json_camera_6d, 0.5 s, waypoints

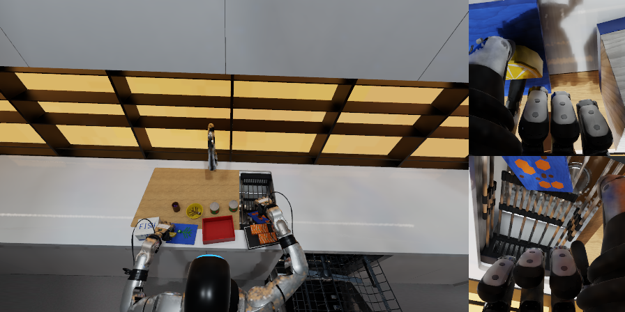R 122 276 924, -19 72 67, 16 69 -70, 50, tips -10 -64 143, -9 -129 145, 3 -82 91, 19 -84 92, 32 -91 85. L -314 397 928, 22 70 68, 3 -70 72, 19, tips -2 86 137, -1 120 139, 6 89 85, 19 95 84, 32 100 78. Camera 963, 3 -70 -71
{"right": {"position": [0.122, 0.276, 0.924], "rotation": [0.968, 0.029, 0.250, 0.161, 0.695, -0.701], "gripper": 0.050, "thumb": [-0.010, -0.064, 0.143], "index": [-0.009, -0.129, 0.145], "middle": [0.003, -0.082, 0.091], "ring": [0.019, -0.084, 0.092], "little": [0.032, -0.091, 0.085]}, "left": {"position": [-0.314, 0.397, 0.928], "rotation": [-0.976, 0.136, 0.169, 0.027, -0.697, 0.717], "gripper": 0.019, "thumb": [-0.002, 0.086, 0.137], "index": [-0.001, 0.120, 0.139], "middle": [0.006, 0.089, 0.085], "ring": [0.019, 0.095, 0.084], "little": [0.032, 0.100, 0.078]}}

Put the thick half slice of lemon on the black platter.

{"right": {"position": [0.122, 0.276, 0.924], "rotation": [0.968, 0.031, 0.249, 0.159, 0.695, -0.702], "gripper": 0.054, "thumb": [-0.009, -0.064, 0.143], "index": [-0.009, -0.128, 0.145], "middle": [0.003, -0.082, 0.091], "ring": [0.019, -0.084, 0.092], "little": [0.032, -0.091, 0.085]}, "left": {"position": [-0.259, 0.369, 0.893], "rotation": [-0.958, 0.040, 0.283, 0.179, -0.687, 0.704], "gripper": 0.002, "thumb": [-0.002, 0.086, 0.137], "index": [-0.001, 0.120, 0.139], "middle": [0.006, 0.089, 0.085], "ring": [0.019, 0.095, 0.084], "little": [0.032, 0.100, 0.078]}}
